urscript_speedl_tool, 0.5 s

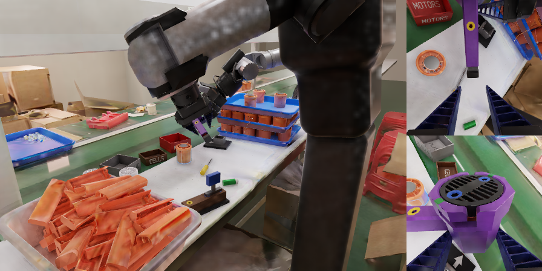R -36 327 1098, -72 68 -9, -36 -26 89, 68. L -3 303 905, 29 81 51, 87 -45 22, 45. Camera 439, 0 34 94, 100 1 0

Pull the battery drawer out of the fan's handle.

speedl(in_tool([0.000, 0.000, 0.000, 0.00, 0.00, 0.00]), a=5) # right
rq_move(190) # right
speedl(in_tool([0.001, 0.000, 0.000, 0.00, 0.00, -0.01]), a=5) # left
rq_move(143) # left
